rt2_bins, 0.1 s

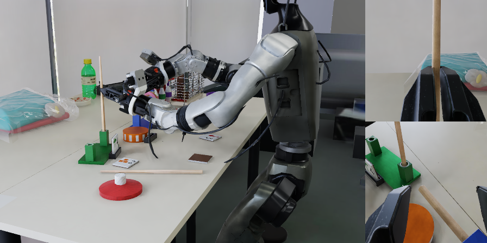R 422 49 139, 53 77 -35, 83 -56 3, 52. L 437 190 162, 96 -3 27, -3 -100 -1, 6. Camera -159 1178 400, 34 -90 -27, -93 -35 0

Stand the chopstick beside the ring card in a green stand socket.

0 128 128 128 128 128 128 93 128 128 128 128 128 128 255
